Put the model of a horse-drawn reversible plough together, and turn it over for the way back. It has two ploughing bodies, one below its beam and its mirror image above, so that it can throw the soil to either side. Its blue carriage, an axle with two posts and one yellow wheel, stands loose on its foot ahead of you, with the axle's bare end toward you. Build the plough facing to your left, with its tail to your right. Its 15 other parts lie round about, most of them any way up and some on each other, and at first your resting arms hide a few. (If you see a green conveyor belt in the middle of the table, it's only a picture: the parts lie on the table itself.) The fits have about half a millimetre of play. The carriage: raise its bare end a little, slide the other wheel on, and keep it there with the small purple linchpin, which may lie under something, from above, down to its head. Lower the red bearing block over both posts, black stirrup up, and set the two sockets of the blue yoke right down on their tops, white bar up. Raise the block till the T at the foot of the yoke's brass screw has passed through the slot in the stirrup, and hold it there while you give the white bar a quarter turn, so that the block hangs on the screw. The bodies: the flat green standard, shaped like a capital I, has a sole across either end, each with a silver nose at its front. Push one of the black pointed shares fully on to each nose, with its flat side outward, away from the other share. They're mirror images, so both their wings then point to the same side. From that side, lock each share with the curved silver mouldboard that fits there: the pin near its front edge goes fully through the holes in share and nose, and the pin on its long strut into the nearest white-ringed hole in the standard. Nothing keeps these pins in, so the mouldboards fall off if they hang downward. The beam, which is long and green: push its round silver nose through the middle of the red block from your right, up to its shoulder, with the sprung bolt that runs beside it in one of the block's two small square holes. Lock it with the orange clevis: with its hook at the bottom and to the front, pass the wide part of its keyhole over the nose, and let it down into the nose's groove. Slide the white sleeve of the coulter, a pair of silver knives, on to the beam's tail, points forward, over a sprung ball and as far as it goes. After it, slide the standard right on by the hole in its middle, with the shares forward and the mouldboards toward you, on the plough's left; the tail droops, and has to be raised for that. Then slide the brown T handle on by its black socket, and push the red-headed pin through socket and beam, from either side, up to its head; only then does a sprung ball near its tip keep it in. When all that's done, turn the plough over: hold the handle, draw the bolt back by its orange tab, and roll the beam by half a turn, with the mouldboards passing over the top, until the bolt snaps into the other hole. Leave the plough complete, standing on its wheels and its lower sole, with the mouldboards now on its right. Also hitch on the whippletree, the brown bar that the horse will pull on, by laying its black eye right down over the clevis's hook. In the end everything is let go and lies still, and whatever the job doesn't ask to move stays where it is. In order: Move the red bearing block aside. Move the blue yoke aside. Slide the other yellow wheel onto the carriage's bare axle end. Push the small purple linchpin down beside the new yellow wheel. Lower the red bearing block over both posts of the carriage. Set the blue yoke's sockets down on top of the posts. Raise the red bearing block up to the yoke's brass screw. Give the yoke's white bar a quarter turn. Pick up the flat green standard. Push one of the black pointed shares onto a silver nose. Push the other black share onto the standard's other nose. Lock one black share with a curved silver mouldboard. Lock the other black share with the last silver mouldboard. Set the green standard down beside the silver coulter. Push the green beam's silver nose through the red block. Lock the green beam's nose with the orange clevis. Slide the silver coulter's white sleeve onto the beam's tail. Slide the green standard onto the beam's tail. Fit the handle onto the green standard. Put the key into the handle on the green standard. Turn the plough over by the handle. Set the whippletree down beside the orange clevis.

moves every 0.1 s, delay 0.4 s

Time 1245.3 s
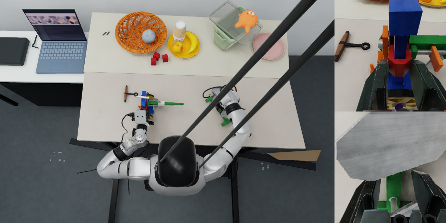C572 R572758336501600500587499549036e573698297 L475740333507534594600495495022e437727261

R498502499500500501478
R498502499499500501481
R500502499499500500481
R499502499500500500481
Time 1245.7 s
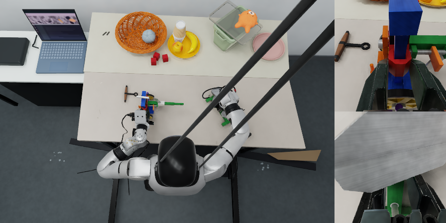C572 R572760336500600500587500549021e572700297 L475740333507534594600495495022e437727261

R498502499
R499502499
R500502499
R500502499
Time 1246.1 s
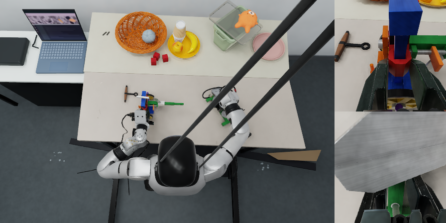C572 R572760336500600500587500548020e572700297 L475740333506534594600495495022e437727261

R500500500
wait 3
R499489500500497500490
R499477500500495500490
R500478499500484500490
R502484501501475499490
R502495500501468499490
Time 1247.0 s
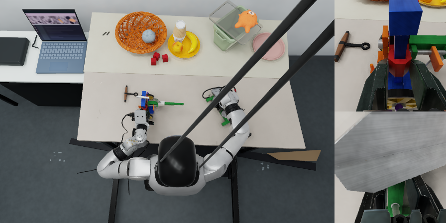C572 R572760336500600500588500548020e572699297 L475740333506534594600495495022e437727261

R500498502502466499490
R500505503502473499490
R501511503502480499490
R501509502501490499490
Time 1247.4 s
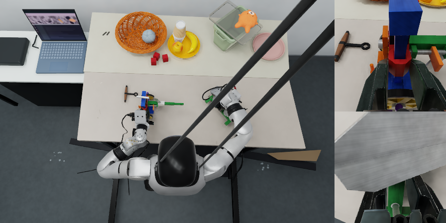C572 R571755336499600499576502565020e574696295 L475740333506534594600495495022e437727261

R502502504502496500490
R502497504
R502496504
R502496503
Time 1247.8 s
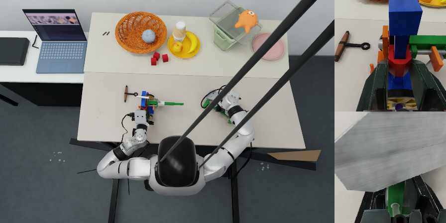C572 R571758335499600498552502585020e576696294 L475740333506534594600495495022e437727261

R502496503
R502496503
R501497503
R501498502
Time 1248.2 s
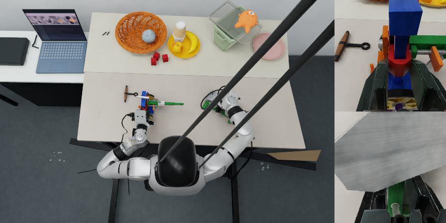C572 R570759335499600499550502587020e576697294 L475740333506534594600495495022e437727261

R500498502
R500499501
hold
hold
hold
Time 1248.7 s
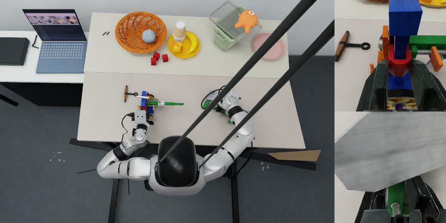C572 R571758336499600499551501586020e576697294 L475740333506534594600495495022e437727261

hold
R500503500
R500505500
R500508500500499501490
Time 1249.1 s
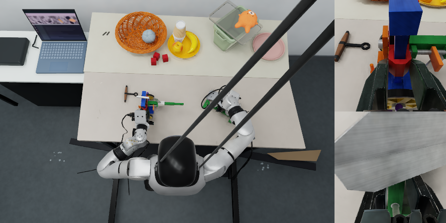C572 R571758336499600500551500586020e576697294 L475740333506534594600495495022e437727261

R499510499
R499507499
R499504499
R498504499
R498504499
R498504498
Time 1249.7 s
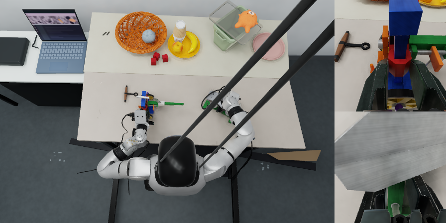C572 R571760336499600501550500586020e576697294 L475740333506534594600495495022e437727261

R498504498
R498503498
R498503498
R500500500500500500490
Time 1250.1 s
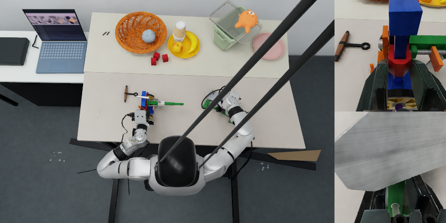C572 R571760337499600501551500586020e576698294 L475740333506534594600495495022e437727261

hold
hold
hold
R500500500500500500516
R500500500500500500516
R500500500500500500514
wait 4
